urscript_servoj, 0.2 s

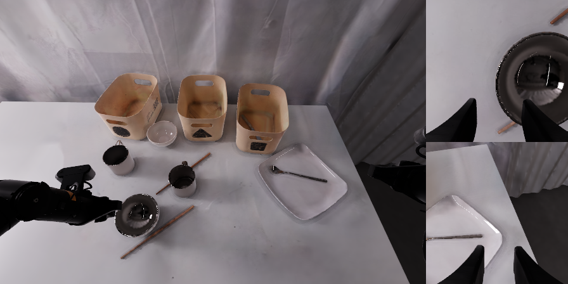R joints -31 62 -58 3 45 -7, 282 -411 294, 68 -28 -68, -32 -94 6, 25. L joints -12 76 -44 -7 49 -12, 247 234 124, 22 -11 -97, 9 -99 13, 36. Camera 86 -47 638, 61 1 -80, 2 -100 0
servoj([-0.5459, 1.0786, -1.0178, 0.0534, 0.7929, -0.1309]) # right
rq_move(190) # right
servoj([-0.2037, 1.3215, -0.7603, -0.1278, 0.8634, -0.2122]) # left
rq_move(162) # left

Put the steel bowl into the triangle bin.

servoj([-0.6498, 0.8188, -0.7221, 0.0292, 0.7319, -0.0694]) # right
rq_move(188) # right
servoj([-0.2045, 1.3222, -0.7609, -0.1272, 0.8650, -0.2116]) # left
